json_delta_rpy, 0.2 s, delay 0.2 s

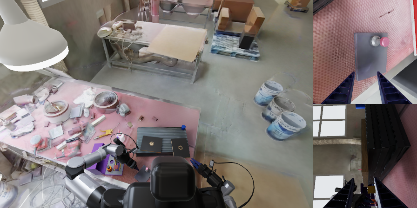R 339 -266 103, 79 61 0, 0 0 -100, 37. L 291 166 72, -14 -51 -85, -54 -68 50, 41. Camera -73 43 1234, 66 -3 -75, -2 -100 2

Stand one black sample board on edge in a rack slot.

{"right": {"position": {"x": 4.1, "y": 2.9, "z": -0.3}, "grip": 0.35}, "left": {"grip": 0.41}}
